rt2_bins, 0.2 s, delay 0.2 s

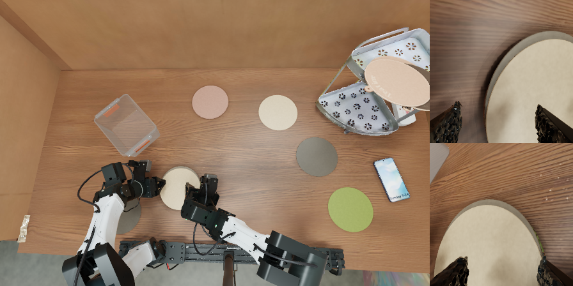R 231 122 55, 63 42 -66, 0 -84 -54, 51. L 242 270 50, 31 -38 -87, -1 -92 40, 55. Camera 152 -10 945, 27 7 -96, 3 -100 -6

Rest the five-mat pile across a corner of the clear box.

0 128 128 128 128 127 128 115 128 128 129 127 128 128 104
